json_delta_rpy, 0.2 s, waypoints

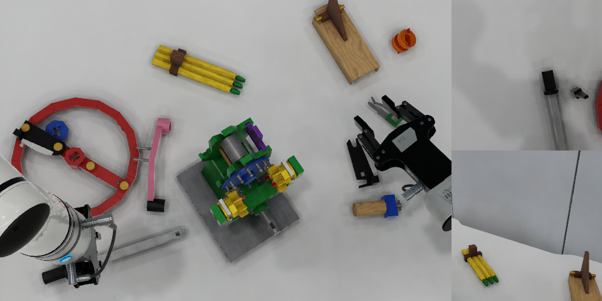R 422 -161 96, 83 42 -37, 49 -86 11, 37. L 283 210 122, 1 -4 -100, 100 6 0, 28. Camera 165 64 935, 27 -3 -96, -11 -99 0

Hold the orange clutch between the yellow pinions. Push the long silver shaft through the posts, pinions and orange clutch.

{"right": {"position": {"x": 26.0, "y": -27.6, "z": -16.8}, "rotation": {"roll": 9.0, "pitch": 6.2, "yaw": -12.0}, "grip": 0.66}, "left": {"position": {"x": -8.3, "y": 42.8, "z": -28.5}, "rotation": {"roll": 4.1, "pitch": 0.6, "yaw": 7.6}, "grip": 0.47}}
